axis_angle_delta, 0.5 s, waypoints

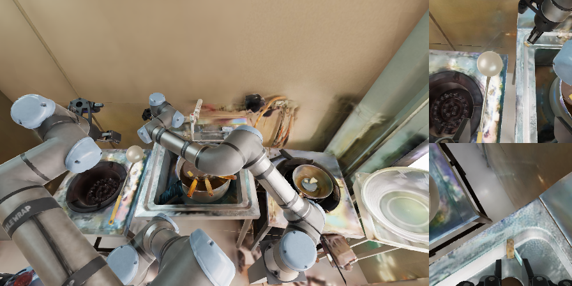R 685 274 119, 12 17 -98, 82 -57 0, 25. L 376 375 428, 48 2 -88, 1 -100 -2, 88. Camera -112 -6 951, 65 -4 -76, -7 -100 -1

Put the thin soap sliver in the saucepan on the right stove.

right position: 1.2 1.6 -4.2; rotation: 0.18 0.53 0.83 0.1; gripper: 2.6
left gripper: 8.8
